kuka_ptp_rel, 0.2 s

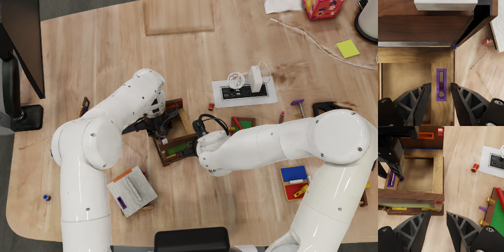R joints -150 65 132 -121 148 0 -42, 408 -47 136, 47 16 -87, 31 -95 0, 22. L joints 160 89 -113 -64 -38 -41 -47, 468 78 92, -17 -5 -98, -31 95 1, 26. Camera 16 -1 1169, 40 -2 -91, -7 -100 -1

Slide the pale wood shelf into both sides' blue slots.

R: PTP_REL {A1 1.82, A2 -1.12, A3 0.33, A4 -1.74, A5 0.79, A6 0.59, A7 -0.53}
R: GRIP(22.7)
L: GRIP(0.0)
